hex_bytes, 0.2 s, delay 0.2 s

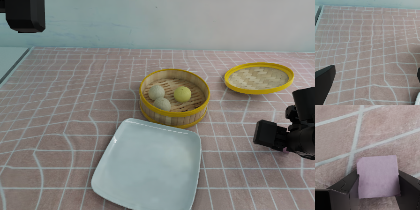R 356 454 326, 18 82 54, 94 1 -33, 27. L -257 160 357, -1 66 75, 100 -1 3, 86. Camera 475, 2 70 72, 100 -3 0

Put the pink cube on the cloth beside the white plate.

838814755800800800B28800800800800800800000
